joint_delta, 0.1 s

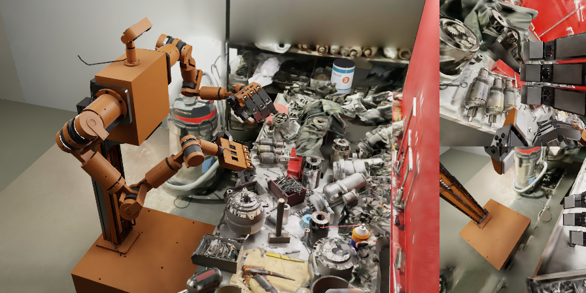R joints 130 -95 -111 -91 31 75 14, 354 24 118, -81 7 -58, -56 19 81, 114, tips -129 -32 146, -224 -160 111, -203 -194 107, -175 -217 85. L joints -75 -55 -104 110 -146 -57 -57, 449 310 172, 43 1 -90, 90 -12 43, 22, tips -133 67 122, -119 91 119, -95 117 119, -72 141 108. Camera 915 -1471 1281, -28 78 -56, 94 34 0

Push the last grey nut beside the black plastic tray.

R543501490501507522518499t500499500i499500499m500500500r500498508 L500500500500500500500499t500500500i500500500m500500500
